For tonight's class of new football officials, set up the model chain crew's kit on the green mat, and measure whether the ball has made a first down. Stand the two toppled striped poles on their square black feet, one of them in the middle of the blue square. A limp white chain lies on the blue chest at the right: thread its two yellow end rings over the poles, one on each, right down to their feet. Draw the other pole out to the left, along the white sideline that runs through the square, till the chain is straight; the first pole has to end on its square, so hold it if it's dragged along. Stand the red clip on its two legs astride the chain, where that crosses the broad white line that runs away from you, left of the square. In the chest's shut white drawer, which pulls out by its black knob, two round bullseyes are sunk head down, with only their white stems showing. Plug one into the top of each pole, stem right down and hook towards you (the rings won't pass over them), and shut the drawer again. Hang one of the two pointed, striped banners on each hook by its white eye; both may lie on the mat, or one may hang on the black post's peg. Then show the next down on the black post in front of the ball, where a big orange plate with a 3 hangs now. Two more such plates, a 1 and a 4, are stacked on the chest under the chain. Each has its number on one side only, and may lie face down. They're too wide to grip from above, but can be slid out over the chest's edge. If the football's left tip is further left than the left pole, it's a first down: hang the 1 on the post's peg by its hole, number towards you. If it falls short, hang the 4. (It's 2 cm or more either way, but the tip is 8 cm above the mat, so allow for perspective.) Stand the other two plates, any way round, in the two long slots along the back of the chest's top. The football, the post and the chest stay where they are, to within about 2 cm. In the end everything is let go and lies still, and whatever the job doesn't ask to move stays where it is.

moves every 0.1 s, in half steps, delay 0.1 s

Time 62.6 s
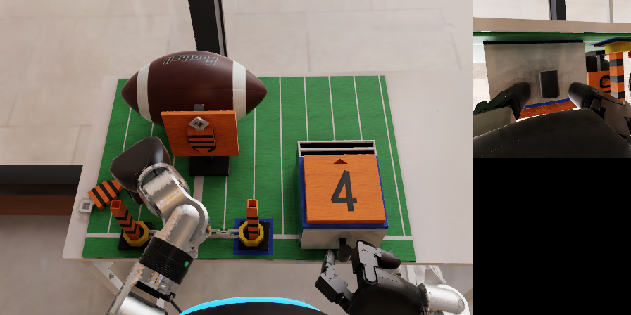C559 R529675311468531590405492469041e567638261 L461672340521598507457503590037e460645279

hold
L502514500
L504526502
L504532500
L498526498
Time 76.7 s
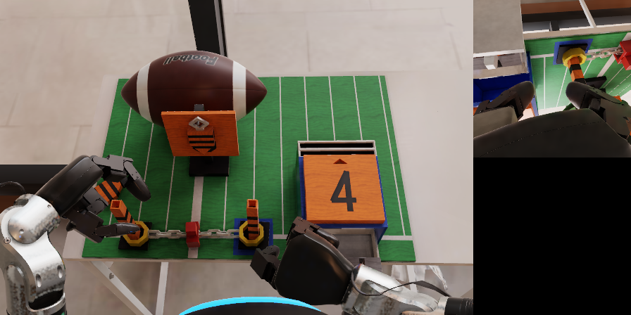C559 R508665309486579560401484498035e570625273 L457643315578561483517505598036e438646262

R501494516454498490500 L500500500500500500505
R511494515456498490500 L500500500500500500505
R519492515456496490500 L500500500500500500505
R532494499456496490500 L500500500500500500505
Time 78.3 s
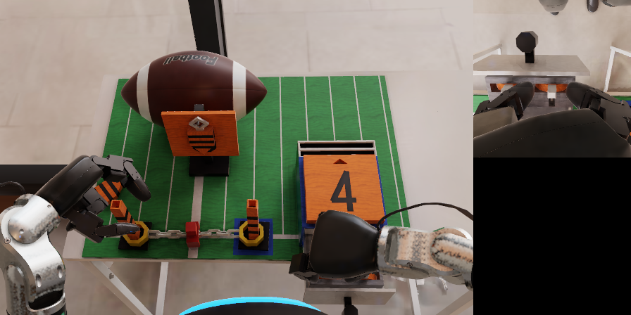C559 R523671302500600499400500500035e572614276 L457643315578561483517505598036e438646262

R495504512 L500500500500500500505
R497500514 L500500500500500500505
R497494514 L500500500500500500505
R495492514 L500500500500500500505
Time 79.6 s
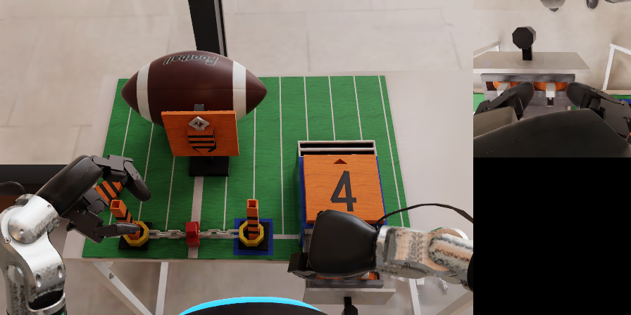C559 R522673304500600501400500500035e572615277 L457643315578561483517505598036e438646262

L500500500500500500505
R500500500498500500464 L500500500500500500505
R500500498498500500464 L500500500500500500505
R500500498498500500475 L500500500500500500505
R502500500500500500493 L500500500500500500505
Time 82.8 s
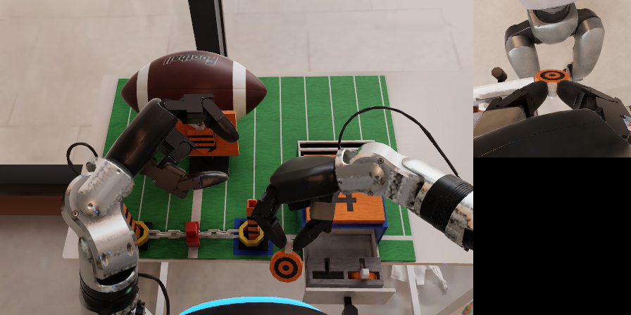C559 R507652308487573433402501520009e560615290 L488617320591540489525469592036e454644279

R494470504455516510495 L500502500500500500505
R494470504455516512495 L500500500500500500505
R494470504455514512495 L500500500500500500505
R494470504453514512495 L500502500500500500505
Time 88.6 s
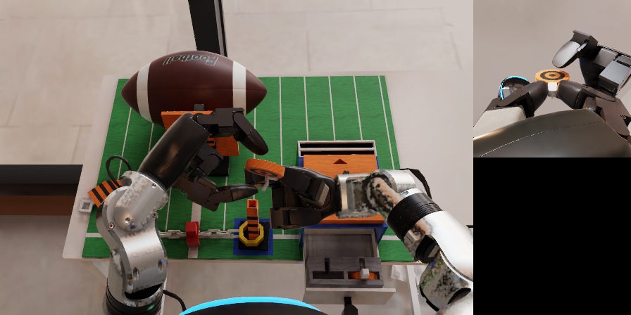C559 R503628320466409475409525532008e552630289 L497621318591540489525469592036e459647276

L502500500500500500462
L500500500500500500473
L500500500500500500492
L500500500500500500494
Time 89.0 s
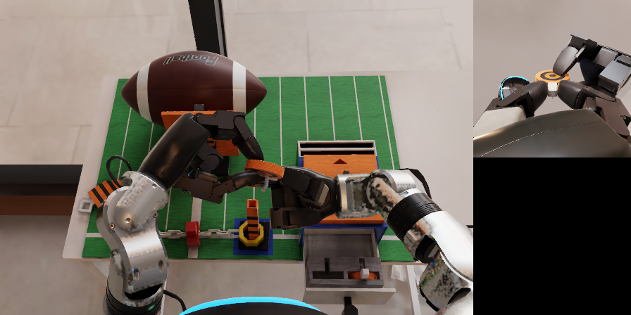C559 R503628320466409475409525532008e552630289 L497621318591540489525469592009e459647276

L500500500500500500495
L500500500500500500495
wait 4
R502500500500500500539
R502500500500500500539
R502500502500500500532
R500500502500500500521
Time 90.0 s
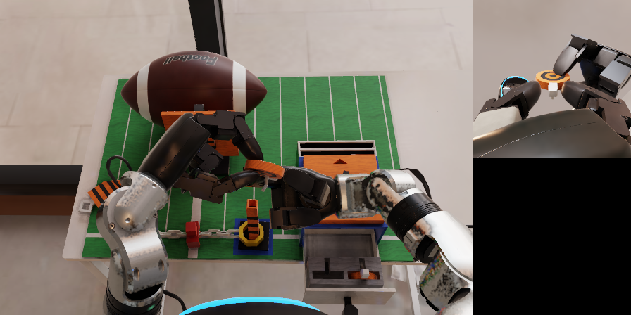C559 R503628320467409475409525532026e552630289 L497621318591540489525469592009e459647276

R500502500500500498513
R498502498500498498509
R498502498500498498507
R498502498500498498506
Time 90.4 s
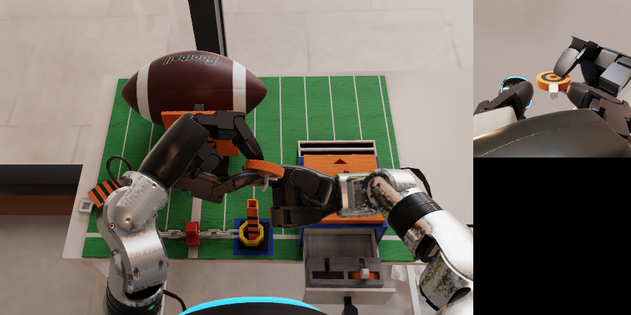C559 R503628320466409475409525532037e551629289 L497621318591540489525469592009e459647276

R500500500500500500505
R500500500500500500505
R506516504502500500500
R512532509504500500500
R512536507514500495500
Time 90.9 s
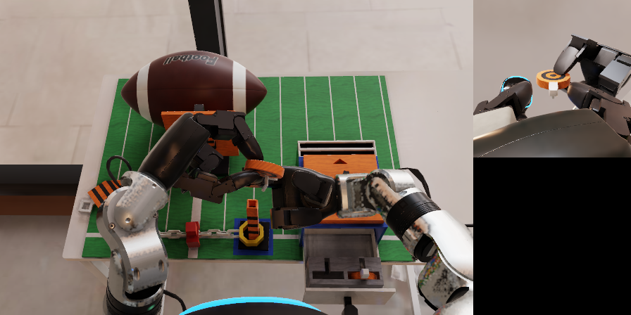C559 R503630320467409474408524531039e551630290 L497621318591540489525469592009e459647276

R510528502522498491500
R504516492533496487500
R499508486539494486500
R499504482543494484500
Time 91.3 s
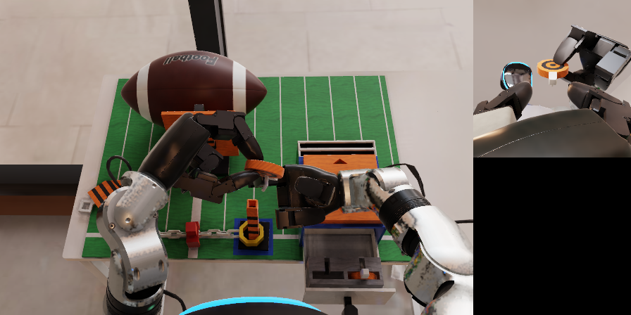C559 R504633320464415462409524533039e547629291 L497621318591540489525469592009e459647276

R499504480547492486500
R501506480547494486500
R505510480547494486500
R509512482547494488500
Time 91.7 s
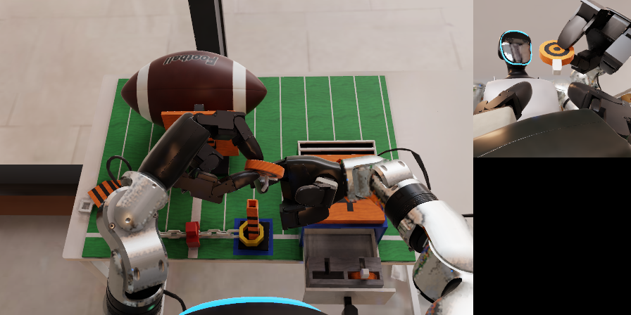C559 R505634317459431440409522536039e549627292 L497621318591540489525469592009e459647276

R509514482549494488500
R513516483549494488500
R515518483549494488500
R517522483549494488500
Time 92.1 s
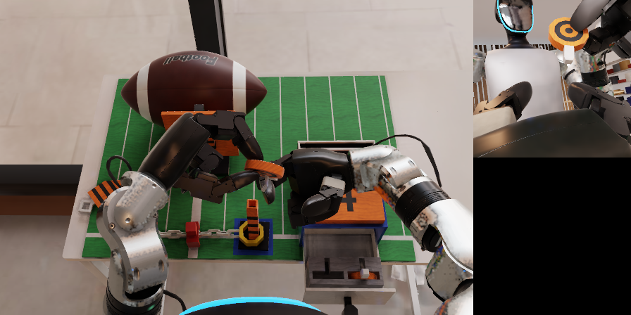C559 R506635315458450424410519538039e552626291 L497621318591540489525469592009e459647276

R519526483548494490500
R521528485547494490500
R521530485547494490500
R523530487547494488496
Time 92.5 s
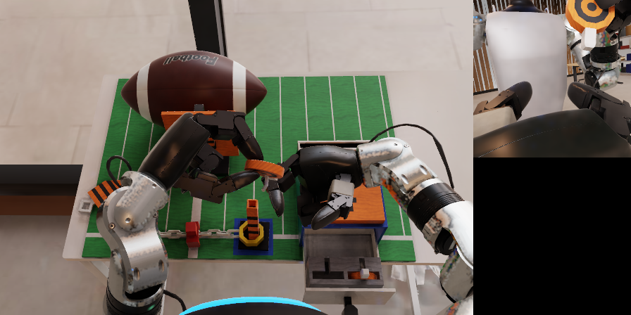C559 R510639312459480411409513539039e556625290 L497621318591540489525469592009e459647276

R523530487547492488500
R523528489547492488500
R522528491547490488500
R524528493547490490500e515506485 Le510502498
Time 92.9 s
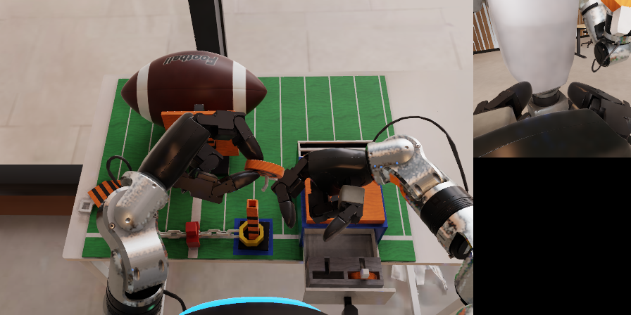C559 R513643310463507407408509537039e559624288 L497621318591540489525469592009e459647276

R524528495547490490500e513508485 Le512502499
R522524499544492492500 L492528510494492510495
R520518501544492492500 L485560519485486519495
R516514499532494495500 L487562517483488521495
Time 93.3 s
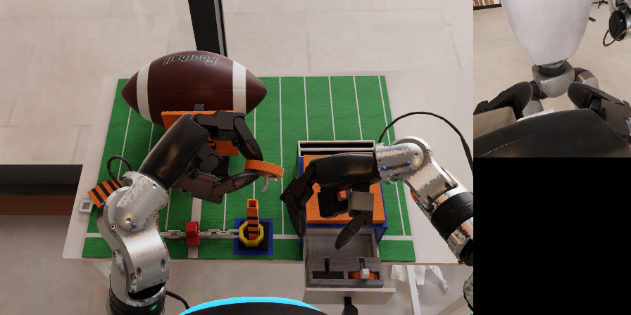C559 R517647308470530410406506534039e561624286 L496621319591541490524469592009e460647276

R518516499532494495500 L491566518481486523495
R518516499536494496500 L489570520479484525495
R516514501530496495500 L491562516481486519495
R518514499534494496500 L491562514483484521495
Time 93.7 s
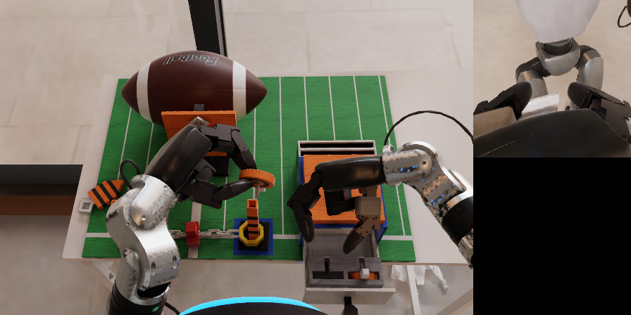C559 R520651308475551418405503530039e563623284 L494635322584553492519485597009e457649273

R520516499538492496500 L489568514481482523495
R526520497546490492500 L489562512483484521495
R522520497546490492500 L492548510485488515495
R524522497546490492500 L496524504494492508495
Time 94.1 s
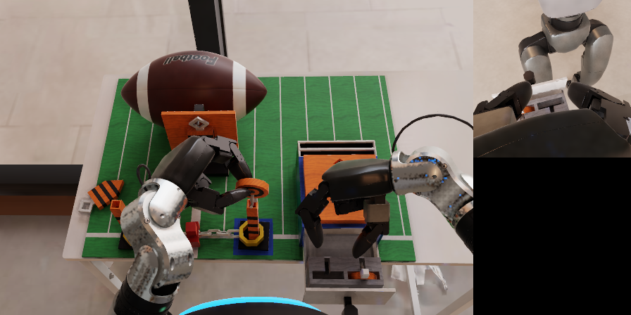C559 R523653308481567428404500526039e566622282 L492644324578562493512496599009e457649273

R522522497546490494500 L498510502496496504495
R524522495548490492500
R524522495548490492500
R524524495548488490500
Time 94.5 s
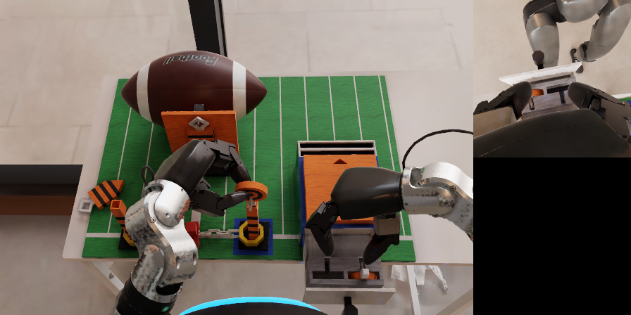C559 R528658306489586450402499520039e570621277 L492647324576564492510500600009e457649272

R522526497548488492500
R516516499532492493500
R516512501530492495500
R514512501528492497500
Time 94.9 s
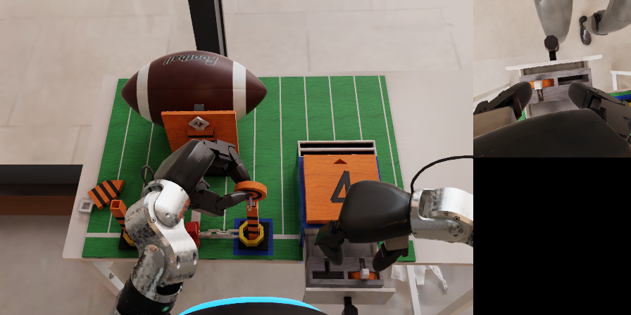C559 R531662305496596472401500513039e573620272 L492647324576564493509500600009e457649272

R518516499528492495500
R512508501518494497500
R512506501518494497500
R512508501518494499500e505508482
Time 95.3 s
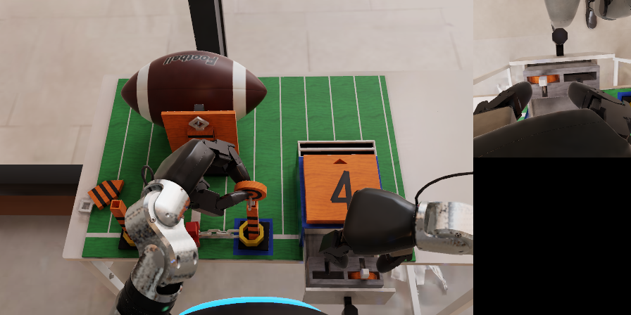C559 R533664305499599485400500509039e574620269 L491647324576564493509500600009e457649273

R516512497522492497500e505508478
R512506501518492499500
R512504501516492499500
R510504498514492499500
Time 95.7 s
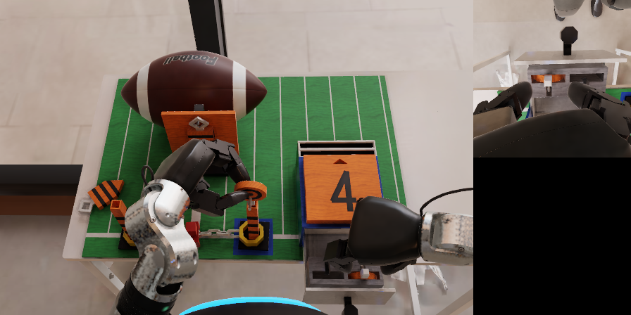C559 R534666304500600495400500503039e575621266 L491647324576564493509500600009e457649273

R508504496510494498500
R506502498
R504500498
R504500498
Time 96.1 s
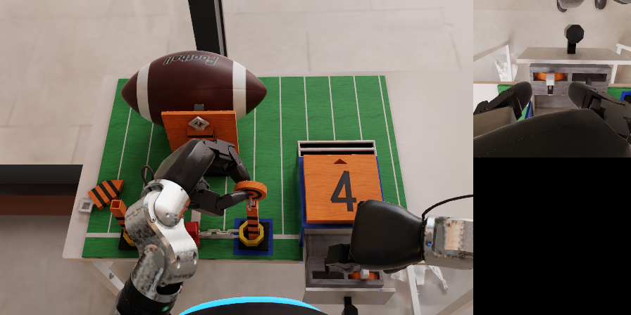C559 R535667304500600501400500500039e575621265 L492647324576564493509500600009e457649273

R504500496
R504500498
hold
hold
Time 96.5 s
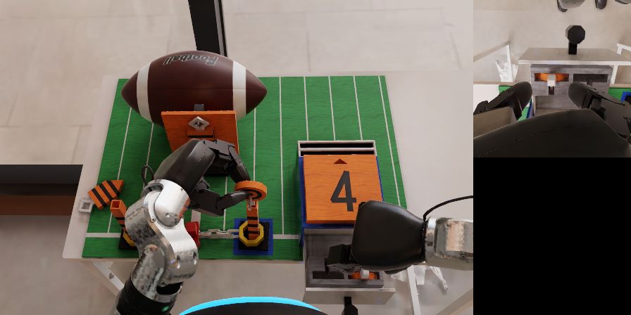C559 R535667304501600501400501500039e575621265 L492647324576564493509500600009e457649273

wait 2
L500504502
L502508504
L502510504
L500512502
L498508500
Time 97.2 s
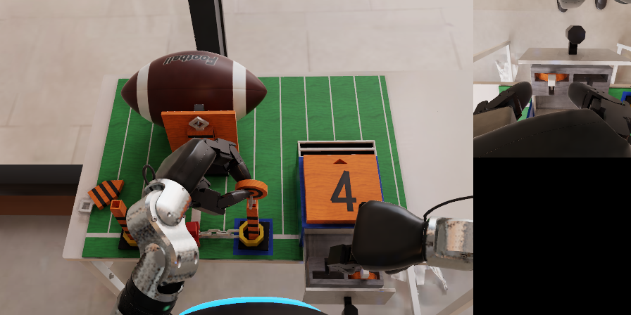C559 R536667304500600501400500500039e575621265 L492647325576565493509499600009e457649272

L500506500
L500506498
L500506498
L500504498
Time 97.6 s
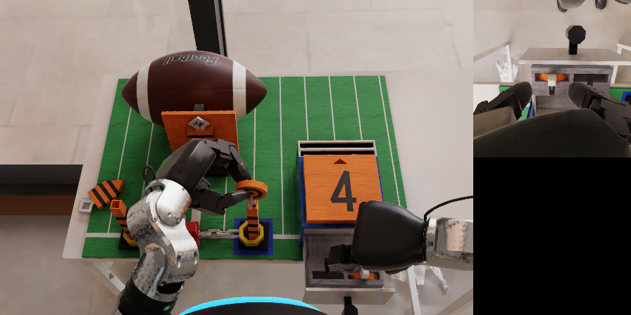C559 R536667304501600501400501500039e575621265 L492648325576565493509500600009e457649272

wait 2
L500502500
L500504500
L500508500
L500512500
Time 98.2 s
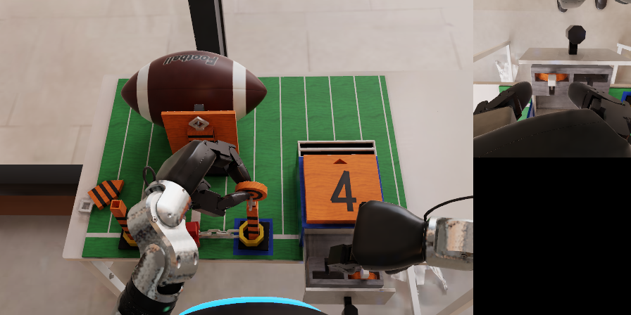C559 R536667304501600501400501500039e575621265 L492649325576564493509500600009e457650272

L500514502
L500514502
L500514500
L500514500
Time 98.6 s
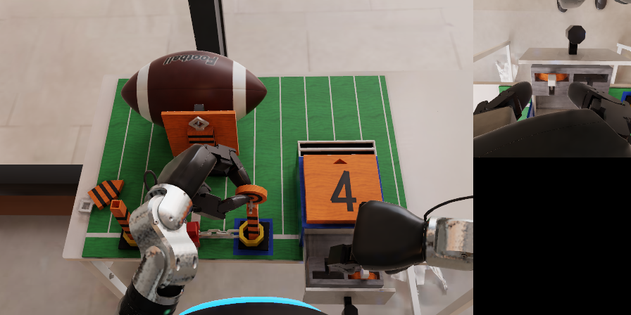C559 R536667304500600501400500500039e575621265 L492651325576564493509501600009e457650270

L500514500
L500510502
L500508500
L500510500
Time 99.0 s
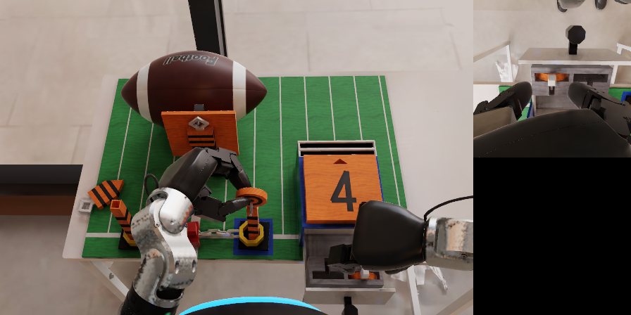C559 R536667304500600501400500500039e575621265 L492653325576564493509500600009e458651269

L500510498
L500500500500500500495
hold
hold
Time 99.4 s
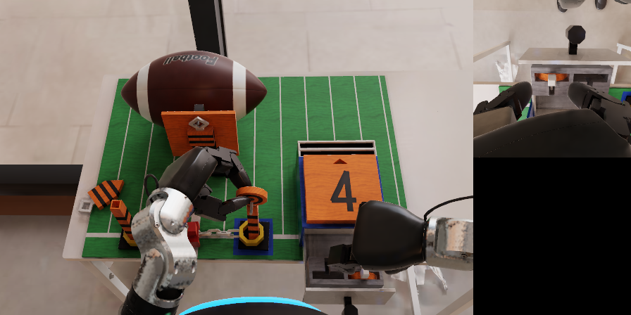C559 R536667304500600501400500500039e575621265 L492653325576564494509498600009e458651268

hold
L500500500500500500537
L500500500500500500537
L500500500500500500531
L500500500500500500520
L500500500500500500514
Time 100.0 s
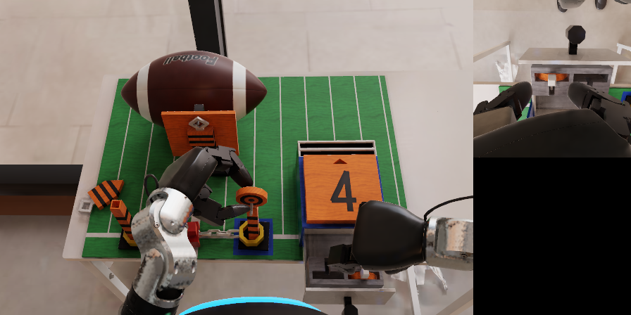C559 R536667304500600501400500500039e575621265 L492653325576564494509498600029e458651268

L500500500500500500510
L500500500500500500508
L500500500500500500507
L500500500500500500506
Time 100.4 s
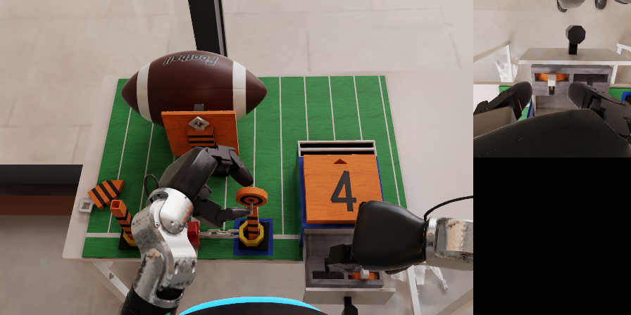C559 R536667304500600501400500500039e575621265 L492653325576564494509498600035e458651268

L500500500500500500506
R500510500 L490490502500500500505
R500518500 L482480501500500500505
R500524500 L478472503502500500505
R502524498 L480472503502500498505
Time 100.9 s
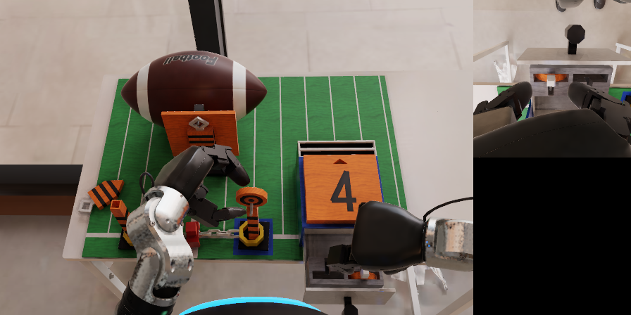C559 R535668304500600501400500500039e575622265 L490652325576565493510499600035e457651269

R500520498 L484478501502500498505
R500514498 L488482501502500498505
R500514498 L490482502502500498505
R500514498 L488482503502500500505
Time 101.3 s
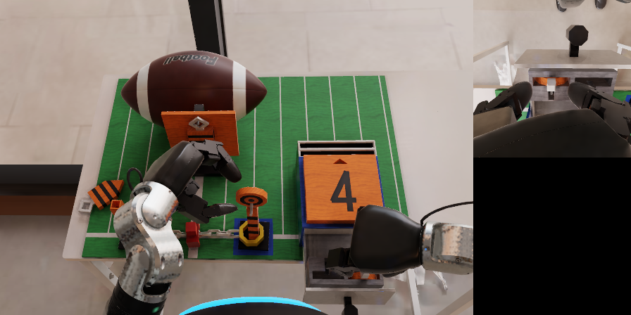C559 R535671304500600501400500501039e574624265 L488649325576564493510499600035e455650270

R500516498 L488482503502500500505
R500514500 L488482503502500500505
R500510500 L494486502502500498505
R500506498 L496490502502498498505
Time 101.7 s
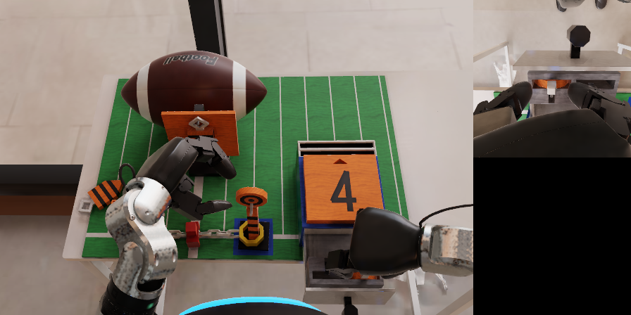C559 R536672304500600501400500501039e574624265 L486647325576564493510499599035e453649271

L498494502502498498505
L498494502502500500505
L498494504502500500505
L498496502502500500505
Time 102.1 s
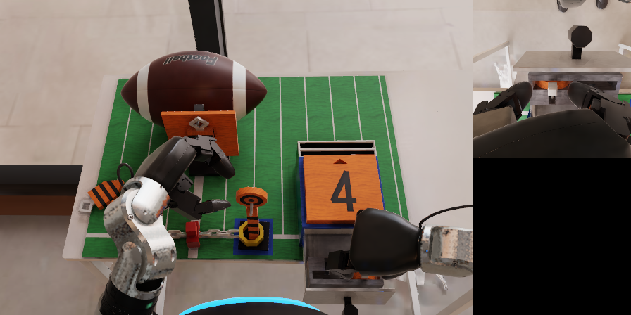C559 R536673304500600500400500501039e574625265 L486647325576564493510499600036e453649271

L500496502502500500505
L500498502502500500505
L500498502502500500505
R498500500500502502463 L500498500502500500505
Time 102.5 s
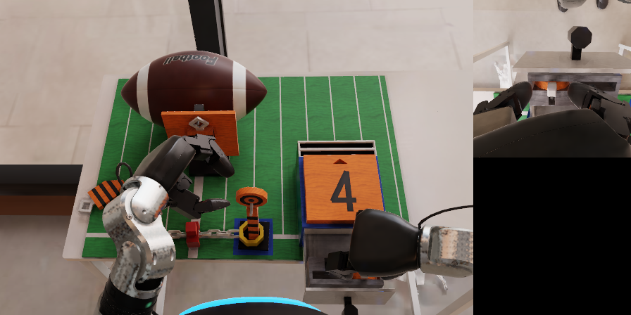C559 R536673304501600501400501500039e574625265 L485647326576564493510499600036e453649272

R498500500500502500463 L502500500500500500505
R500500500500500500475 L500500500500500500505
R500498502500500500493 L500500500500500500505
R500500502500500502495 L500500500500500500505
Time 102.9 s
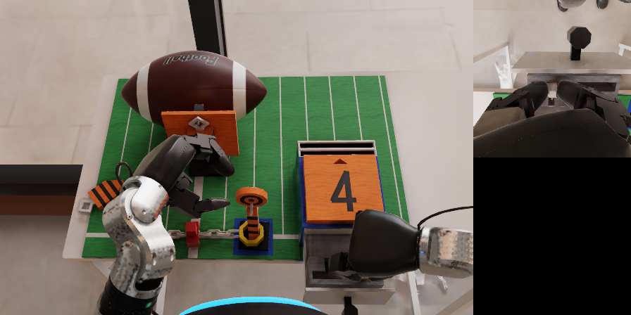C559 R535673304501600501400501500009e574625265 L485646326577564494510498600036e453649272

R500498502500502502495 L500500500500500500505
R500498502500500500495 L500500500500500500505
L502472494510508490505
L506444490523516483505
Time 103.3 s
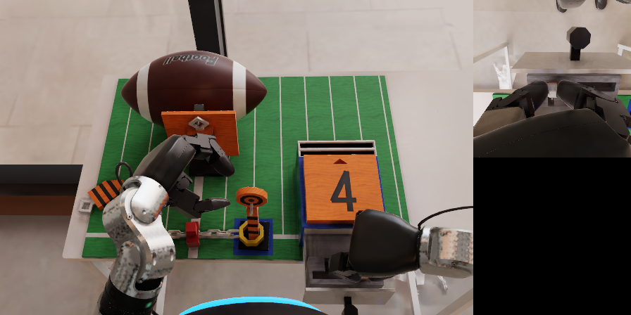C559 R535673304500600500400500501008e574625265 L485646326577564494510498600036e453649272

R500484500 L509420484531522475505
R500468500 L509418482533524475505
R498448500 L507416482533524473505
R498438502 L509416480535524474505
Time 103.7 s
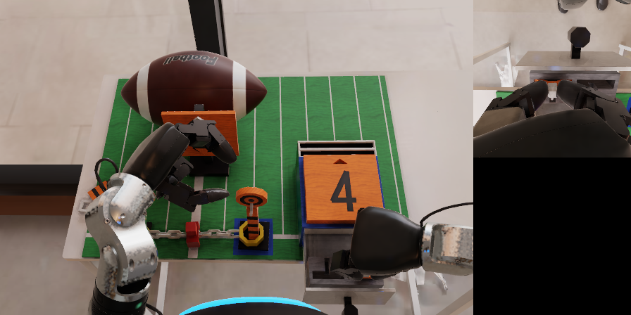C559 R536670304501600500400501501008e575623265 L487634324584554495519479596036e454649272

R496434502500500502495 L507422482533524475505
R494434502498502504495 L505426482531522477505
R484446505490506508495 L503442486523518481505
R476458509482510509495 L503458488517514487505
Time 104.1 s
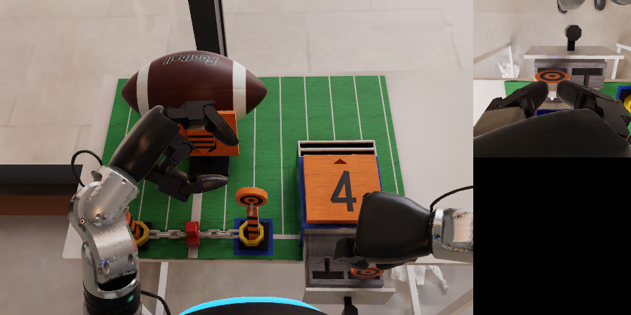C559 R536659304501600499400501501008e576617266 L488620322590543493526458587036e455648274

R467476511469514513495 L502480492508508492505
R465490510461518514495 L504492496504506496505
R466494508455518516495 L504500498500504498505
R470492507453516516495 L502502498500502500505
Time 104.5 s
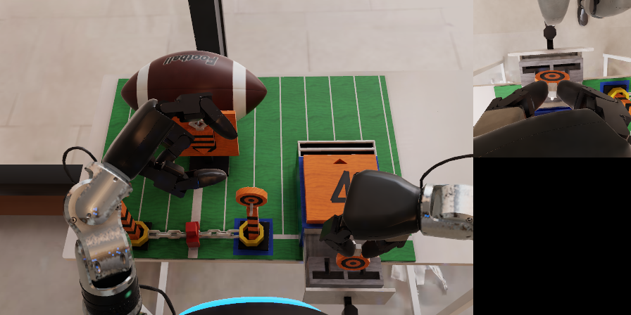C559 R530654307493598483401494509008e574618270 L488616321592539492527452583036e456648275

R474488505453514514495 L502502498500502500505
R476486505453512514495 L502502498500502500505
R480482505453512514495 L502502498500502500505
R482480505453512514495 L502502500498502500505
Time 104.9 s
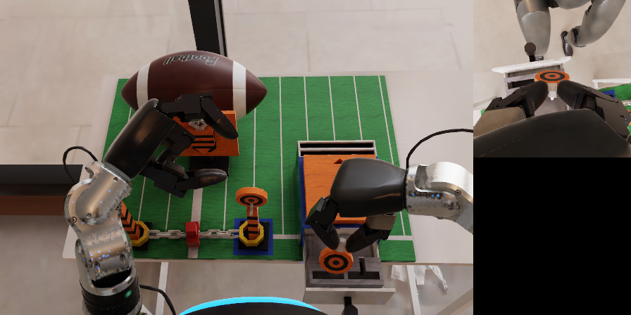C559 R525652308483589459402490519008e571620276 L488616321592539492528451583036e456648275

R484478505455514512495 L502502500498500500505
R484476505455514510495 L500502500498500500505
R484476507455512510495 L500500500500500500505
R484474507453512512495 L500500500500500500505
